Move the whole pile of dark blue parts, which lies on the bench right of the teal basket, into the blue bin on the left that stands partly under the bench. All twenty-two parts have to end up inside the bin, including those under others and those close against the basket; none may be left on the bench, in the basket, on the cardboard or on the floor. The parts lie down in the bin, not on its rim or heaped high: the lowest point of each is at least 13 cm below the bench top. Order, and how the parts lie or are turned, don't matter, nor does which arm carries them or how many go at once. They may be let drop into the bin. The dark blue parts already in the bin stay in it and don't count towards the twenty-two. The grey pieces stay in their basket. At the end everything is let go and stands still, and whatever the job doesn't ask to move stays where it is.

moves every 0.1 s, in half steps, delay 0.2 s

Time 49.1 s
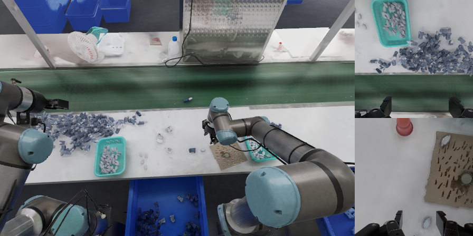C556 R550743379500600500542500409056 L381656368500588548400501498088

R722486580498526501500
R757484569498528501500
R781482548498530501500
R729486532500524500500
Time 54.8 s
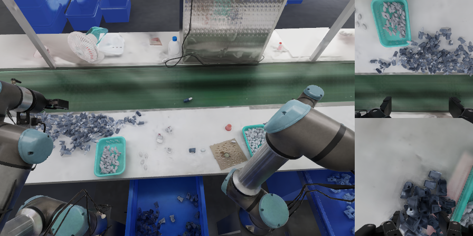C556 R651745390500600500411500454063 L381656368500588548400501498088

R503544497
R503544497
R502538499
R502532499
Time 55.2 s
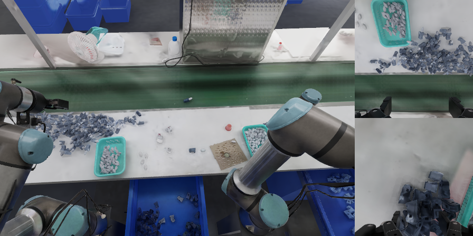C556 R651751389500600500410500456063 L381656368500588548400501498088

R502522499500500500460
R502512499500500500460
R502506499500500500460
hold
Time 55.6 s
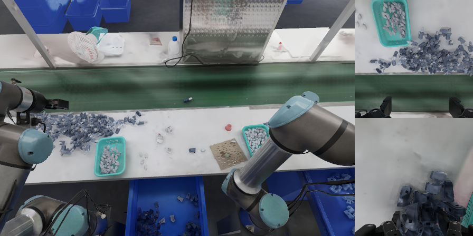C556 R651754389500600500410500457062 L381656368500588548400501498088

R502502499500500500460
R502500499500500500460
R502500499500500500460
R502500499500500500460
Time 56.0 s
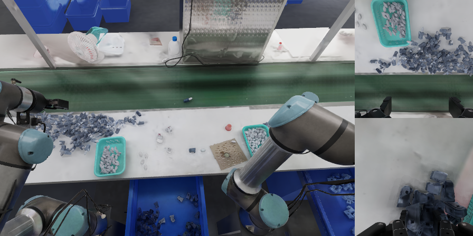C556 R651754389500600500410500457043 L381656368500588548400501498088

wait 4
R502454499
R502406499
R502360499
R501326502
R501358502
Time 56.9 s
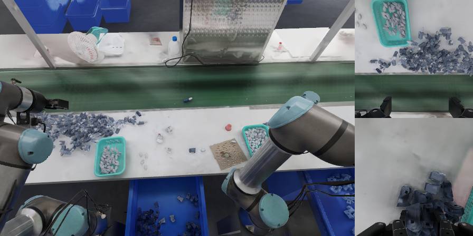C556 R651749389500600500410500457043 L381656368500588548400501498088

R495384510
R490414519
R490442519
R493462516
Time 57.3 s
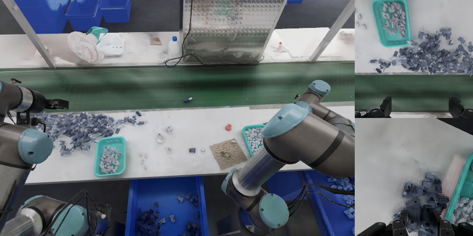C556 R651733390500600500410500457043 L381656368500588548400501498088

R496476511
R498484507
R500490503
R500492503
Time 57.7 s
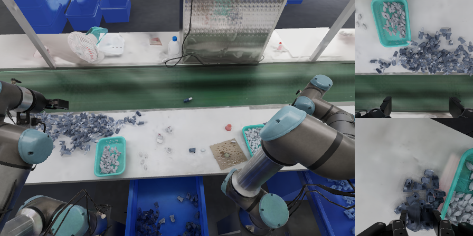C556 R650729391500600500410500457043 L381656368500588548400501498088

R498494501
R500496500
hold
hold
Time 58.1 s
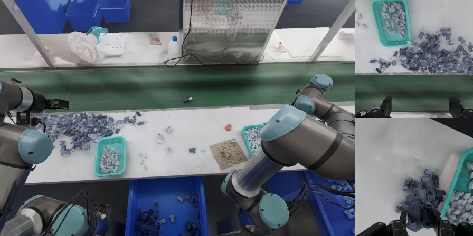C556 R650728392500600500410500457043 L381656368500588548400501498088

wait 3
R491502502
R468506511500492500490
R430510522500484500490
R381516532500472500490
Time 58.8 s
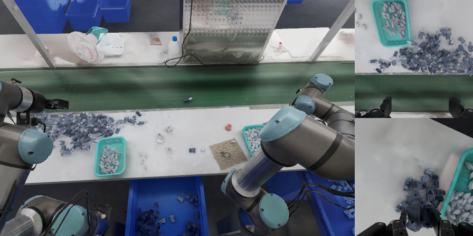C556 R650728392500600500410500456043 L381656368500588548400501498088

R329522539500460500490
R279526539500448500490
R233532531500438500490
R283526518500450500490
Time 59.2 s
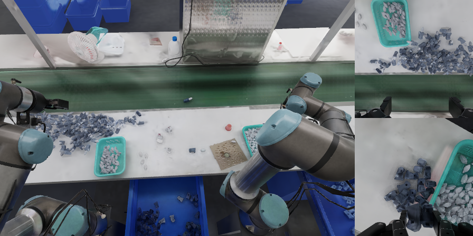C556 R635730396500600500416500446043 L381656368500588548400501498088

R256530502500444500490
R229534480500436500490
R280528478500448500490
R246532453500438500490
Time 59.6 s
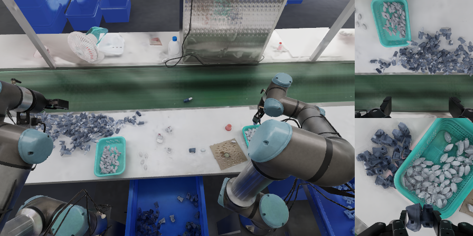C556 R605733398500600500431500427043 L381656368500588548400501498088

R223536422499430498490
R276530430499442498490
R252534398499432498490
R242536364500426500490
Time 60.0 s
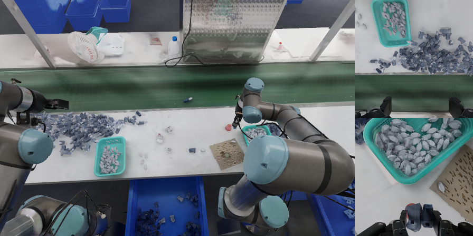C556 R574737393500600500453500412043 L381656368500588548400501498088

R294530383500440500490
R281534349500432500490
R284536318500428500490
R331530349500442500490
